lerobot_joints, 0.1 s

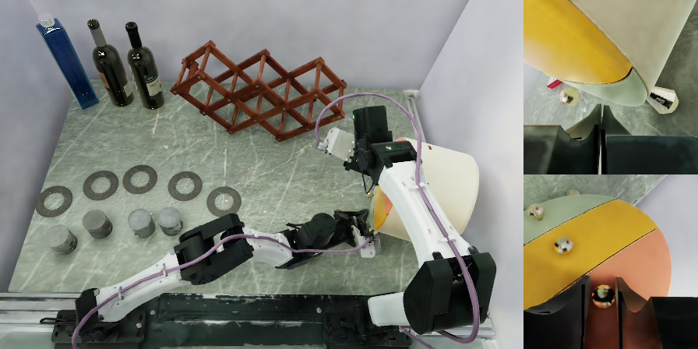R joints 9 80 69 -47 22 -63, 338 -343 207, 55 -29 -79, 72 -31 62, 20. L joints -70 154 102 51 -3 45, 280 -333 54, 41 -91 -2, -66 -28 -70, 0. Camera -150 -23 944, 52 -3 -85, 0 -100 4
{"right_j1.pos": 9.4, "right_j2.pos": 79.8, "right_j3.pos": 69.1, "right_j4.pos": -47.2, "right_j5.pos": 21.8, "right_j6.pos": -63.3, "right_grip.pos": 24, "left_j1.pos": -70.4, "left_j2.pos": 154.3, "left_j3.pos": 101.9, "left_j4.pos": 51.1, "left_j5.pos": -3.0, "left_j6.pos": 44.6, "left_grip.pos": 0}

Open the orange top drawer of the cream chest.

{"right_j1.pos": 9.4, "right_j2.pos": 79.8, "right_j3.pos": 69.1, "right_j4.pos": -47.2, "right_j5.pos": 21.8, "right_j6.pos": -63.3, "right_grip.pos": 0, "left_j1.pos": -70.5, "left_j2.pos": 154.6, "left_j3.pos": 102.7, "left_j4.pos": 50.1, "left_j5.pos": -3.1, "left_j6.pos": 45.1, "left_grip.pos": 0}
